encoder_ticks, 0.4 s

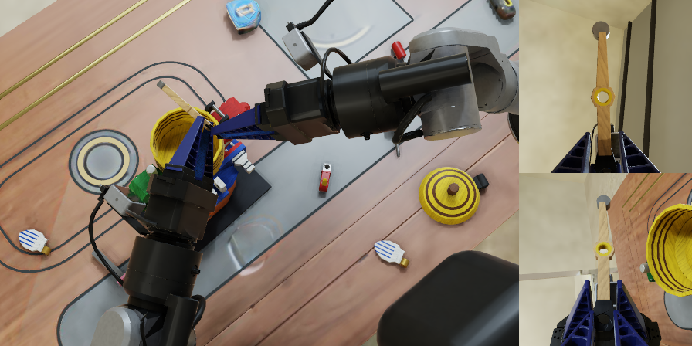R joints -65 -59 16 -119 -78 59 9, 457 -9 348, 60 72 -35, -12 -35 -93, 17. L joints -43 58 -31 -118 15 4 -72, 481 3 340, 61 -76 20, 14 36 92, 25. Camera 142 183 1201, 26 -21 -94, -63 -78 0
1310,1373,2235,692,1156,2719,2149,17,1555,2707,1699,702,2223,2091,1230,25

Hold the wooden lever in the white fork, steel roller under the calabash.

1310,1373,2235,692,1156,2719,2149,0,1536,2696,1689,713,2223,2099,1231,0
